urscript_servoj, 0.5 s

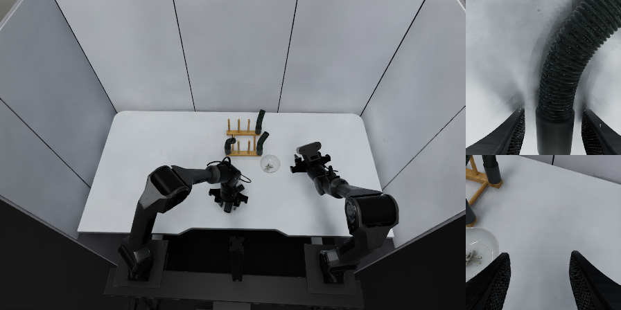R joints 7 92 -32 -9 -21 -6, 384 -245 140, 81 20 -54, 30 -95 10, 46. L joints -46 122 -73 -3 51 -33, 232 33 16, -11 3 -99, -21 -98 0, 46. Camera -196 -11 1059, 53 3 -85, 2 -100 -2
servoj([0.1272, 1.6105, -0.5593, -0.1647, -0.3582, -0.1058]) # right
rq_move(138) # right
servoj([-0.8078, 2.1354, -1.2711, -0.0575, 0.8971, -0.5725]) # left
rq_move(137) # left

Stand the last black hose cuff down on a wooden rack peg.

servoj([0.1281, 1.4784, -0.4888, -0.1116, -0.3264, -0.1314]) # right
servoj([-0.8179, 2.1366, -1.2903, -0.0369, 0.9286, -0.5561]) # left
rq_move(206) # left
